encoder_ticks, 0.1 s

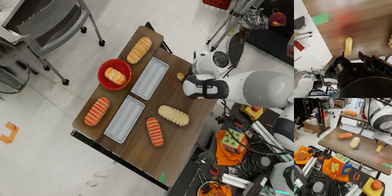R joints -1 38 -11 -116 40 169 -39, 628 -174 66, 29 -3 -96, 14 99 1, 61. Camera 524 336 1204, 17 -25 -95, -82 -57 0
2035,2482,1918,729,2498,3965,1602,61

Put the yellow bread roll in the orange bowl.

2005,2538,1951,764,2511,3995,1582,60
